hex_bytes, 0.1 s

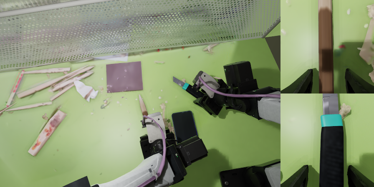R 216 693 204, -40 87 27, 59 2 80, 48. L 43 687 68, -14 87 48, 96 1 27, 40. Camera 708, 0 95 30, 100 0 0

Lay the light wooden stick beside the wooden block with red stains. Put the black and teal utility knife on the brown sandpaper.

8008008008067F980578F8008008008008008008F4
